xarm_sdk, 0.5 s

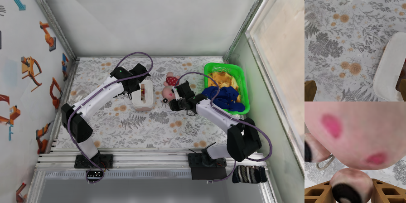R 291 -144 106, 42 25 -87, 33 -94 -11, 34. L 326 143 231, 49 32 -81, 44 -89 -9, 93. Camera -164 -1 952, 49 -1 -87, -1 -100 1
right.set_servo_cartesian([291.0, -143.7, 106.1, -172.7, -28.5, 16.2])
right.set_gripper_position(311)
left.set_servo_cartesian([325.8, 142.9, 230.6, -173.6, -35.4, 22.5])
left.set_gripper_position(848)

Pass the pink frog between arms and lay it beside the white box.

right.set_servo_cartesian([286.6, -128.6, 60.7, -169.0, -29.1, 19.2])
right.set_gripper_position(0)
left.set_servo_cartesian([326.0, 143.2, 230.7, -173.6, -35.5, 22.5])
left.set_gripper_position(847)
